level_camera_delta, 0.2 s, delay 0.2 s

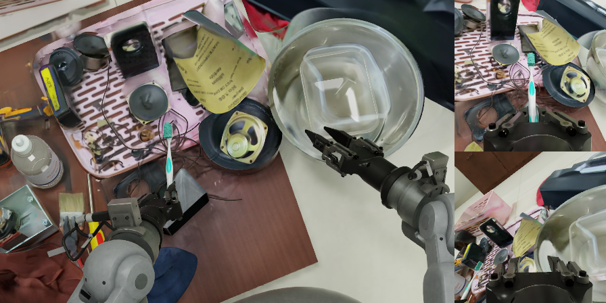R 160 1183 364, -60 48 64, 77 56 30, 46. L -102 1244 283, 17 77 61, 96 -26 6, 12. Camera 1365, 0 96 27, 100 0 0

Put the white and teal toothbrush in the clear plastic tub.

R441504518479501510499 L534494550503520488493
